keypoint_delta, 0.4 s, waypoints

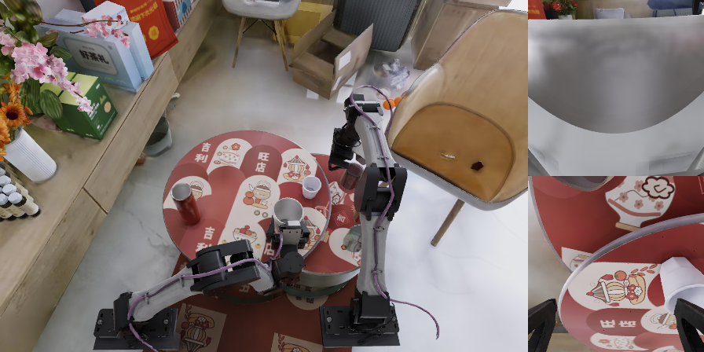R 251 858 630, -20 98 8, -25 3 -97, 89. L 85 915 423, -2 0 100, 100 1 2, 80. Camera 975, 1 84 54, 100 -2 0

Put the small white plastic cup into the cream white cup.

R398497463521509487579503471 L500500500459499499542500501
